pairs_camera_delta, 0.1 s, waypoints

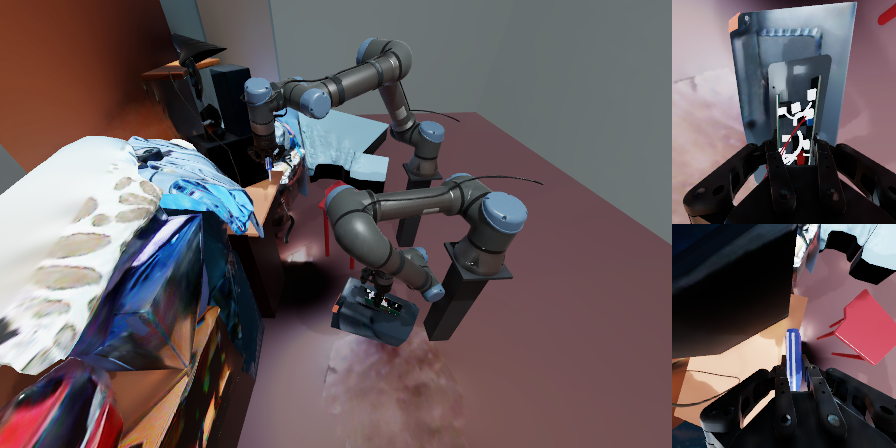R -264 -234 972, -13 49 86, 97 -12 22, 24. L 199 351 1125, 0 75 66, 46 -58 67, 45. Camera 1183, 0 -75 -66

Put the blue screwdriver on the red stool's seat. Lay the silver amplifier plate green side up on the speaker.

R: position x=+0 y=-1 z=+0 rotation rx=+0.5 ry=+0.0 rz=-0.6 grip=-24 | L: position x=+0 y=+0 z=+0 rotation rx=+0.0 ry=+0.3 rz=+0.1 grip=+24
